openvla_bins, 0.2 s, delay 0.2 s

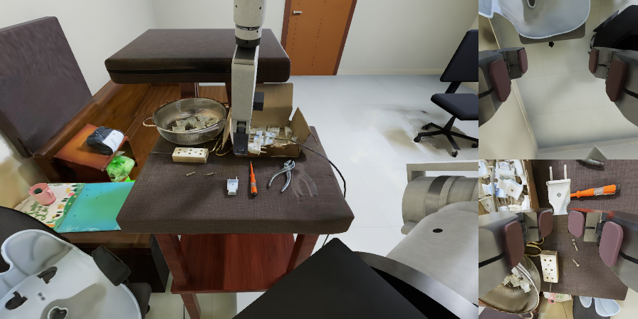R 9 -36 637, -3 64 76, -15 75 -64, 23. L -618 345 365, 4 79 61, 99 4 -11, 102. Base. Head -35 40. Camera 475, 0 -76 -65

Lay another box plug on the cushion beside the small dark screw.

113 144 119 126 84 75 59 128 128 128 128 128 128 255 128 128 128 128 128
